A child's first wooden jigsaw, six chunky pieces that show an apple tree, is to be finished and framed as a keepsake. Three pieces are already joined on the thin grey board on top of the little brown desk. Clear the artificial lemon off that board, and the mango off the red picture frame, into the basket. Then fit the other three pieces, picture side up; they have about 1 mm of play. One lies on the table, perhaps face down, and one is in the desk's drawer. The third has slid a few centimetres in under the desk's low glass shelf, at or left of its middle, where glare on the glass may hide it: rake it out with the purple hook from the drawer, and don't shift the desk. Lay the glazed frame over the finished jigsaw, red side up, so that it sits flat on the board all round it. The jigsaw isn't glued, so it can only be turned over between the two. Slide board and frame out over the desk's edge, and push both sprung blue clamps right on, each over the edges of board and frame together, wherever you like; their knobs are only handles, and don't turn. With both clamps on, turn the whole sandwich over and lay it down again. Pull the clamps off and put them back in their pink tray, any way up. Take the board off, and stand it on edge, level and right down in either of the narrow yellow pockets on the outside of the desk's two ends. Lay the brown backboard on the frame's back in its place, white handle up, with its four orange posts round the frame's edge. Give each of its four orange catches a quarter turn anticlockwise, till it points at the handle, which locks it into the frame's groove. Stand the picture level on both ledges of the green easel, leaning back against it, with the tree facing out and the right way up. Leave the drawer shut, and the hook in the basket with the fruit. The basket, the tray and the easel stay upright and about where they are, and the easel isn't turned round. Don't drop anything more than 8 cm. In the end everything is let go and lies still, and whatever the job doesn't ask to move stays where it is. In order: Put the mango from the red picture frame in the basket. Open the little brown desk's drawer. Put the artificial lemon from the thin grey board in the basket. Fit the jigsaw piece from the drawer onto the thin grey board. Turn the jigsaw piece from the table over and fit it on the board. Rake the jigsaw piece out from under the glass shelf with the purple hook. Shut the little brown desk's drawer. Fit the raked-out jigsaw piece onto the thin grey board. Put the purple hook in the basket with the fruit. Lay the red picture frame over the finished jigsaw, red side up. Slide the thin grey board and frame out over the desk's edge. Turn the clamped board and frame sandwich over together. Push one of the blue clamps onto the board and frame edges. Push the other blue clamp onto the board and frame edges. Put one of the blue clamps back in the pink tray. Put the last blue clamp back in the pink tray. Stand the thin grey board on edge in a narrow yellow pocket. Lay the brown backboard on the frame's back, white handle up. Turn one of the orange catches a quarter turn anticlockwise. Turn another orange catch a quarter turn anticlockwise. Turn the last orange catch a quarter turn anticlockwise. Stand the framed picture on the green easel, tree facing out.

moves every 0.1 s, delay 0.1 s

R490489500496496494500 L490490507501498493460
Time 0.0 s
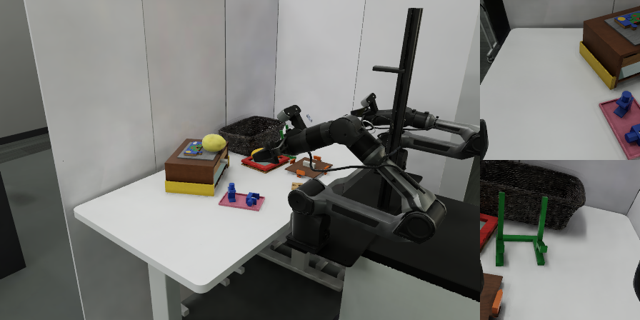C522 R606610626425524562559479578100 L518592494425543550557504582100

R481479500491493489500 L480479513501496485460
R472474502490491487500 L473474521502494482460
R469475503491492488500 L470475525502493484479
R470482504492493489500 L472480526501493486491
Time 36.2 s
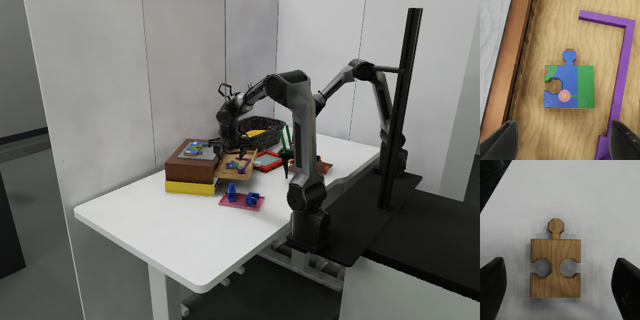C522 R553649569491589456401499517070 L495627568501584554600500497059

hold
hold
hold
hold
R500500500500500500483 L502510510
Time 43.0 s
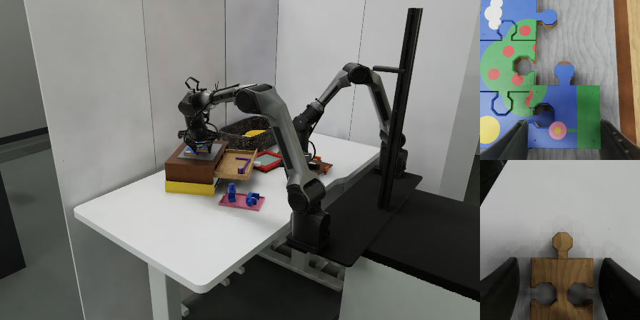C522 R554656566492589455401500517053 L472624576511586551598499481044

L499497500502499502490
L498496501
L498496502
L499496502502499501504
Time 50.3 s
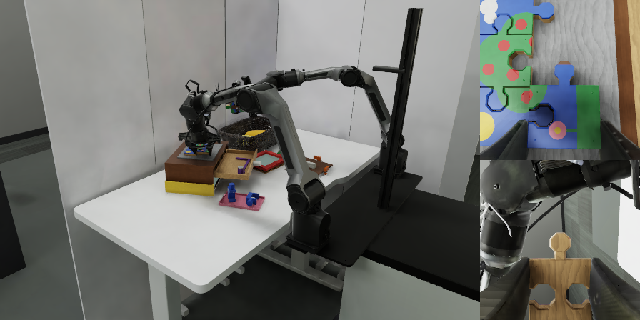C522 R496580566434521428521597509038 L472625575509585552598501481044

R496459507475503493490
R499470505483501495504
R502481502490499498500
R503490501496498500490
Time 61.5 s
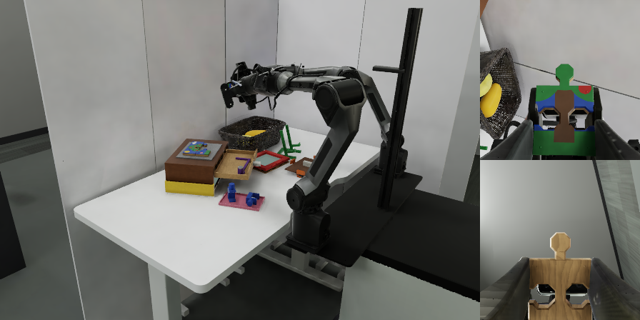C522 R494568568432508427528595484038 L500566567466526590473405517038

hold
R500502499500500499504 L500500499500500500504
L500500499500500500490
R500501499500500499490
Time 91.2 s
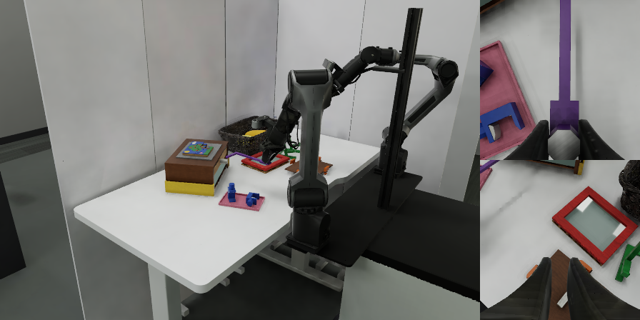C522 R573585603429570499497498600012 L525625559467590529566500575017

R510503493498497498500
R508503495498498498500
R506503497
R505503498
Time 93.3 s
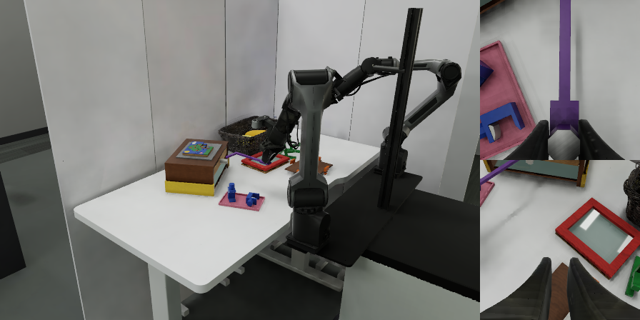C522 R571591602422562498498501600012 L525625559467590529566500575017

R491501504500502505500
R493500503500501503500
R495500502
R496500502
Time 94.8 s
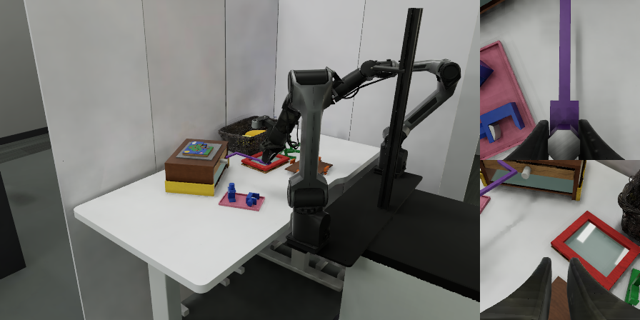C522 R569591603418557500499500600012 L525625559467590529566500575017

L506517531500486500490
L507520534500485500490
L508521535500484500490
L507519531500485500490
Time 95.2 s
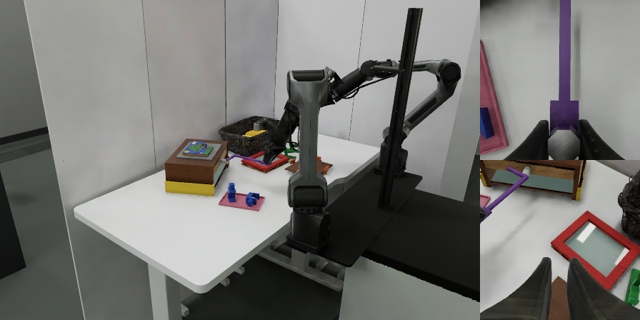C522 R569591603418557500499500600012 L526631569463590524554500584017

L508520531499484500490
L508521533499483500490
L508520530499485500490
L509521530499484499490
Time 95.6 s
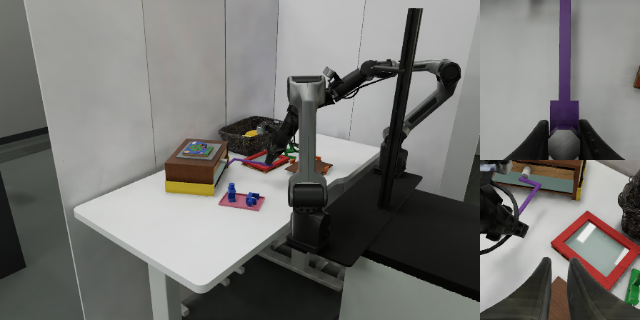C522 R569591603418557500499500600012 L529637580459590518539500592017

L509523531499483499490
L509521528499485499490
L502528520499488499490
L496535515500492499490
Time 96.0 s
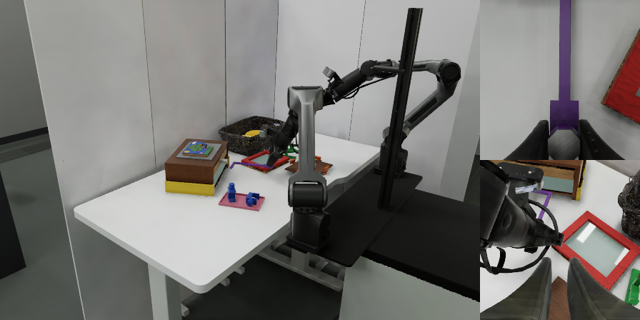C522 R569591603418557500499500600012 L530643591457590511524499597017

L495528508500494499490
L483520507500497500490
L471512508
L460506510
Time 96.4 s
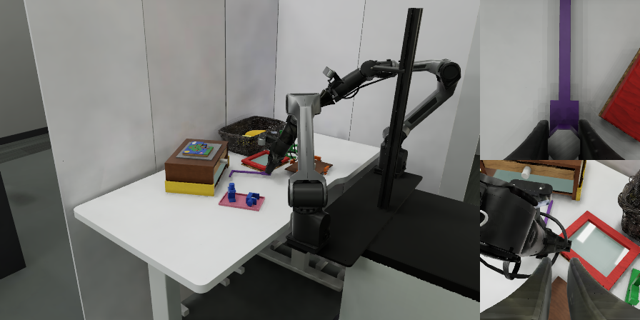C522 R569591603418557500499500600012 L528651593457590508518501598017

L455504511
L469503508
L470502508
L468502509
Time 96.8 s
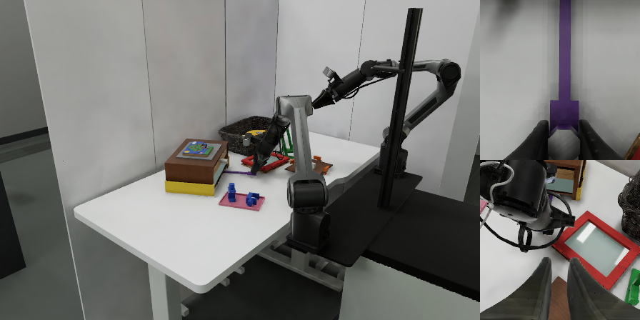C522 R569591603418557500499500600012 L515652595457590507516500599017

L475502508
L470503507
L466503507
L475503507
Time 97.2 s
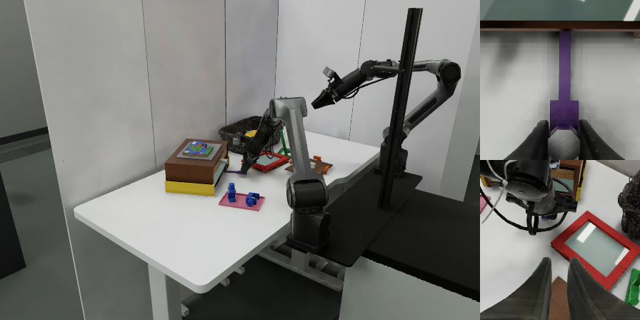C522 R569591603418557500499500600012 L505652597456590507517501598018

L478503496
L480503486
L486504477
L490502471
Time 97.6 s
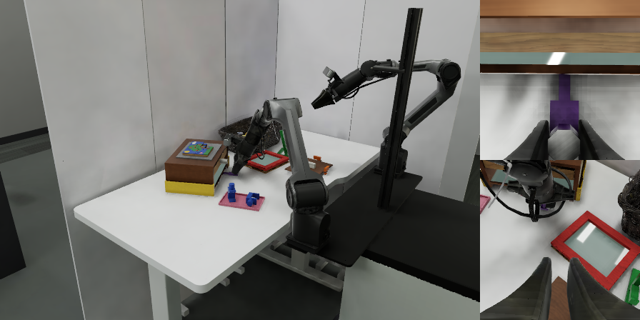C522 R569591603418557500499500600012 L497653594457590506517501598018

L493501468
L495501467
L509501475
L522501484
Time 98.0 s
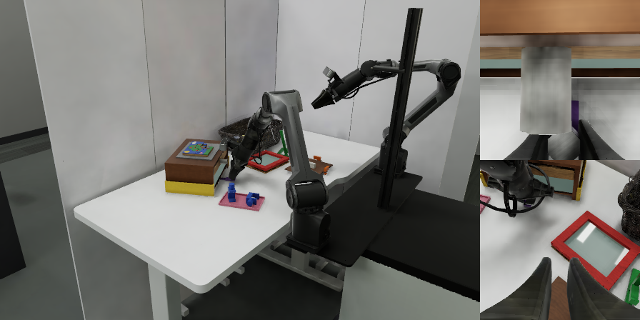C522 R569591603418557500499500600012 L495653583458590506518502598018

L532501491
L538501495501500500490
L540500496
L540500495
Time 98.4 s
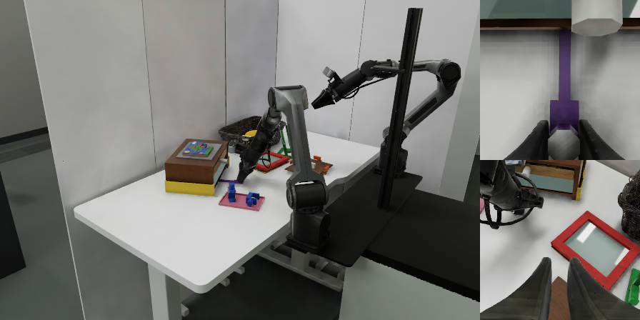C522 R569591603418557500499500600012 L503653579457590506518502598018

L540501493
L539501491
L539501490
L538501490
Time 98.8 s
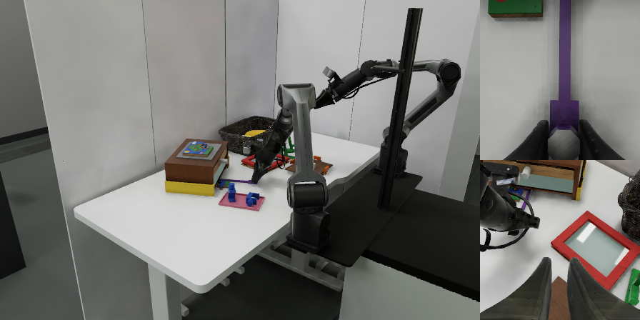C522 R569591603418557500499500600012 L517653578458590508519500598018

L538501489
L537501489
L537500489
L537500489499499500490
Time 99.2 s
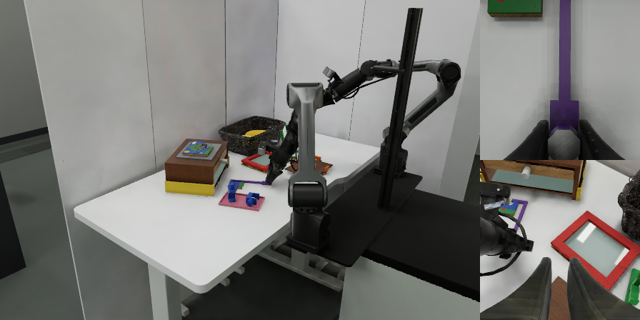C522 R569591603418557500499500600012 L528653576457590509519500598018

L535499489
L533497489
L517491496
L501485503
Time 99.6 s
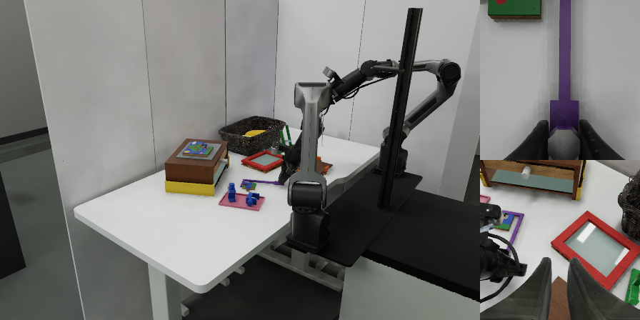C522 R569591603418557500499500600012 L540652574457590509520500598018

L490488512
L487493515
L487499514
L490504510
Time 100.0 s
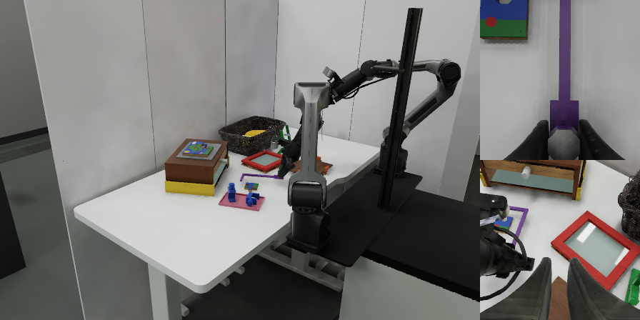C522 R569591603418557500499500600012 L539648578457590510519498598018

L493506505497499500490
L497509502
L498511500
L499512499
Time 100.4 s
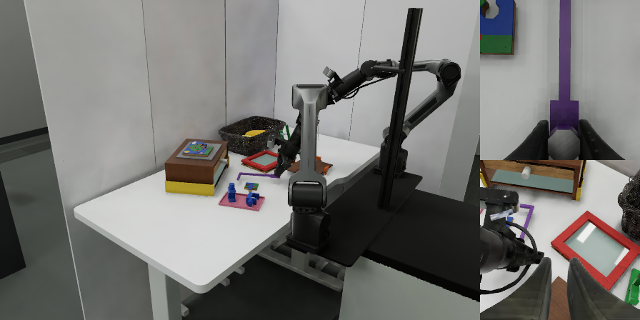C522 R569591603418557500499500600012 L536649582457590509518499598018

L499513499
L500513501
L500511502
L500508502
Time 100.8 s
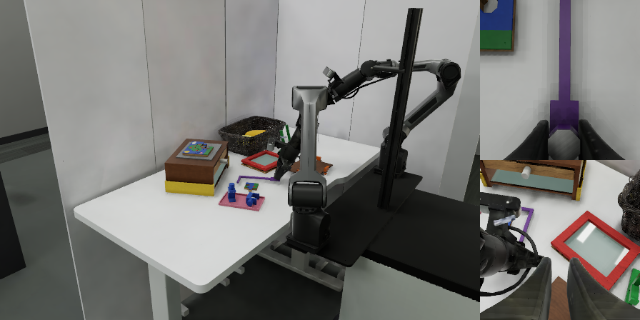C522 R569591603418557500499500600012 L536652581457590507519501598018

L500505502
L500504502
L500503502
L500503501
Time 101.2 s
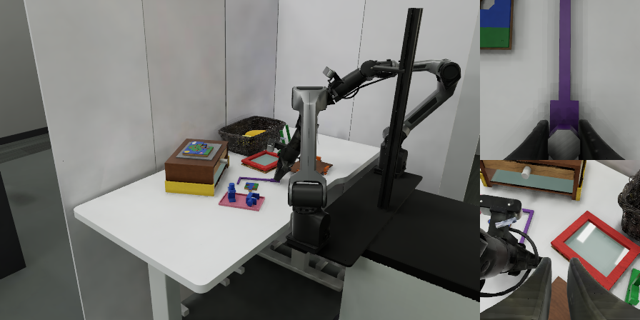C522 R569591603418557500499500600012 L536653581457590507519501598018

hold
hold
hold
hold
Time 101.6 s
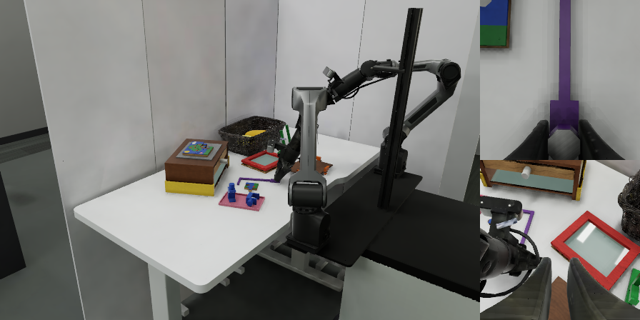C522 R569591603418557500499500600012 L536653581457590507518501598018

L500500500500500500517
L500500500501500500517
L500500500500500500512
hold
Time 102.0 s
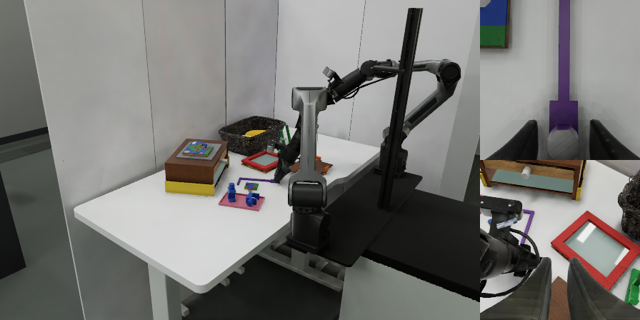C522 R569591603418557500499500600012 L536653582457590508518500598032

hold
hold
L500482497498502499500
L499464495497504498500
L499464491494510494500
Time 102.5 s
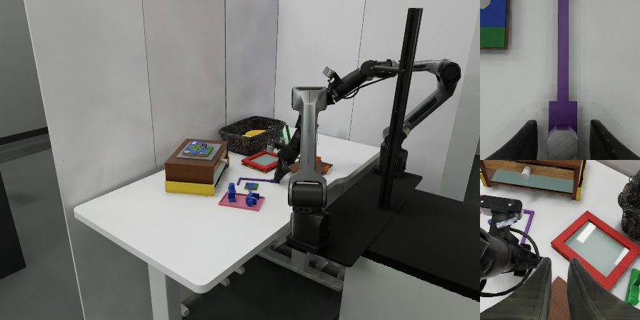C522 R569591603418557500499500600012 L536652582457590508519501598033

L499471489492514490500
L501483489491518488500
L502488489492519487500
L504490489494520487500
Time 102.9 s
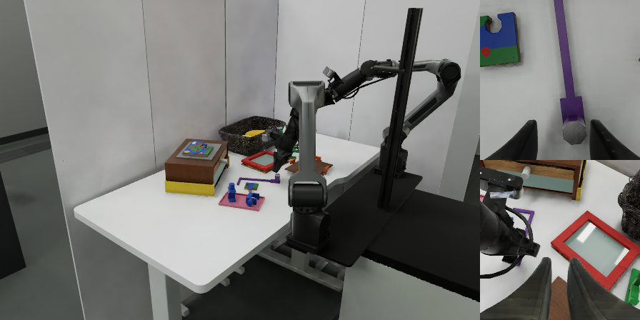C522 R569591603418557500499500600012 L535643580468594507533504594033

L505491489495521488500
L506493491497522488500
L506495493499522487500
L507497495500522487500
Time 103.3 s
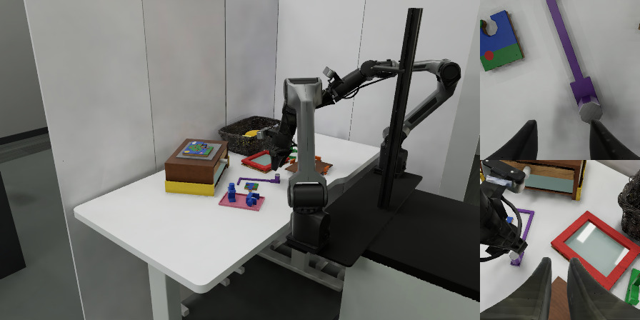C522 R569591603418557500499500600012 L535640576482598506554505584033

L507498497502522487500
L507501498504522488500
L507502498505522488500
L506503500507522489500
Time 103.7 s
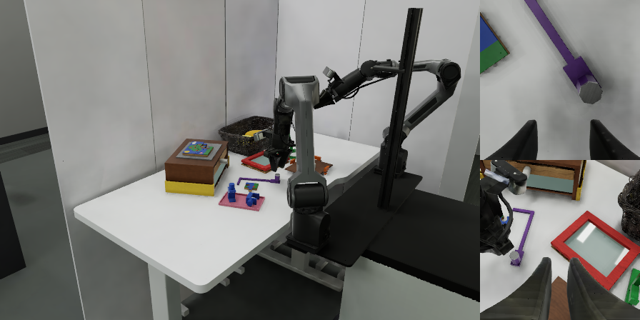C522 R569591603418557500499500600012 L536641575497600509572496569033

L505504501508522490500
L503503502510522491500
L501502502512521492500
L498501503514521494500
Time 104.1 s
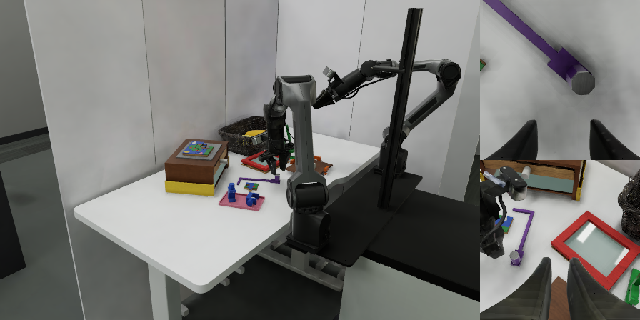C522 R569591603418557500499500600012 L537643574512598514585483550033

L496500504516520496500
L493500505517519499500
L490499505518519500500
L485499504518518503500
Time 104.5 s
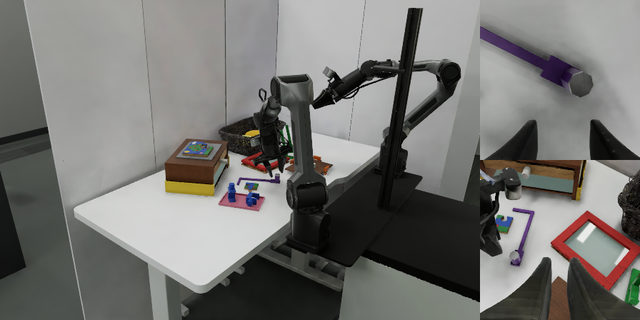C522 R569591603418557500499500600012 L535645574521595525592472526033

L482498503519517505500
L478499501519515508500
L475499499518515511500
L472500497516513513500
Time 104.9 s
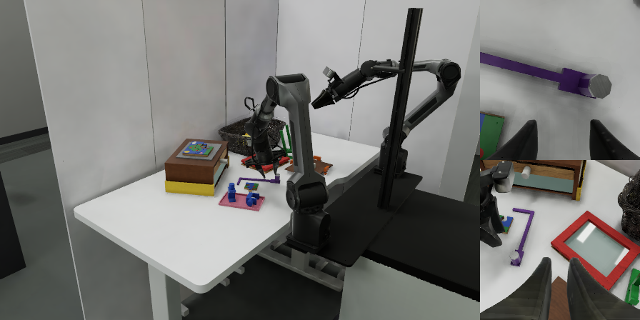C522 R569591603418557500499500600012 L530646574524590536596472506033

L473500495513511514500
L477499495511508512500
L481499495508506510500
L485499495506504508500
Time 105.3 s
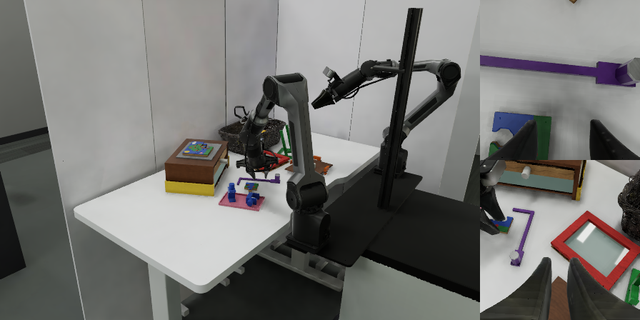C522 R569591603418557500499500600012 L521647572518586547598487488033

L488499496504503507500
L490499496503502506500
L491499497503502505500
L491499496503501505500
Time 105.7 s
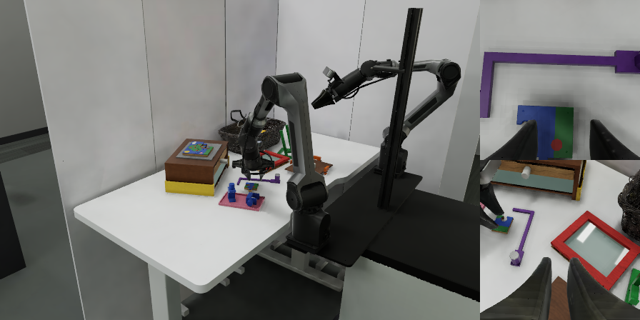C522 R569591603418557500499500600012 L517647570514586550598494483033

L491499496503501505500
L492498497503501505500
L494498499502500503500
L497497500
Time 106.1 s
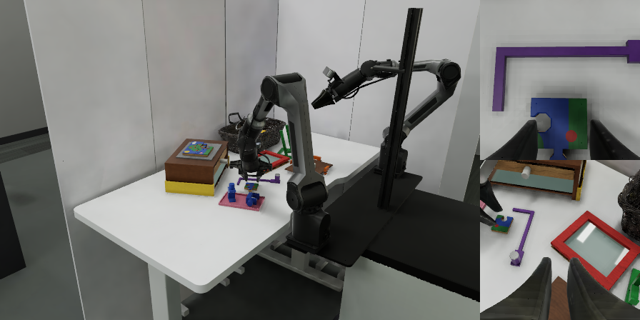C522 R569591603418557500499500600012 L514648569511585551598499480033

L499497500
L499497500
L499497500
L500497500
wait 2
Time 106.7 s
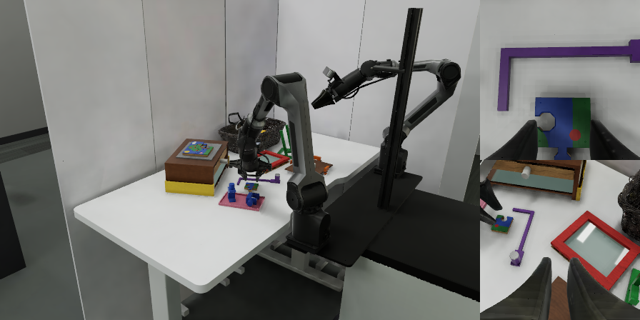C522 R569591603418557500499500600012 L514647569510585552598501480033

hold
hold
hold
L500500500500501500526
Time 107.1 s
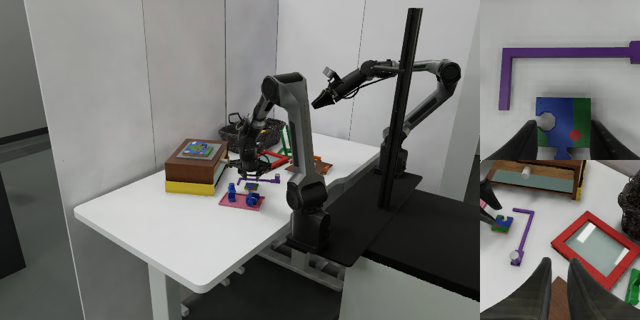C522 R569591603418557500499500600012 L514647569510585552598500481033

L500501500500500500526
L500501500500500500514
hold
hold
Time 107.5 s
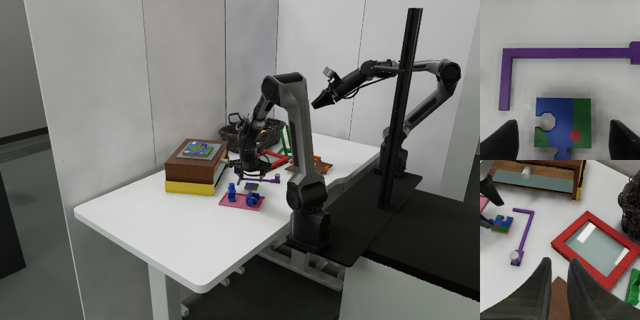C522 R569591603418557500499500600012 L514647569510585552598500482058

hold
L501506506
L502511511500501500500
L502514514
